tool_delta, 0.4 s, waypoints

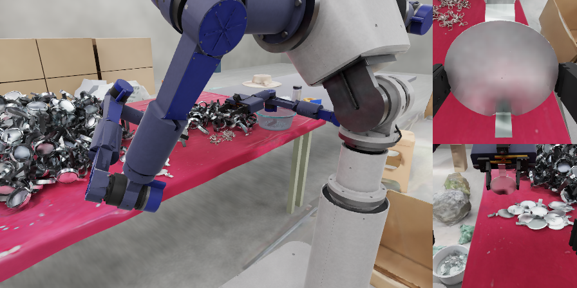R 42 301 1104, -75 14 -65, -65 -1 76, 74. L -133 348 951, 66 52 55, 62 4 -78, 55. Camera 483, 0 38 93, 100 1 0

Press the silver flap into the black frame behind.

R511496575500512501501 L578494591504551495486
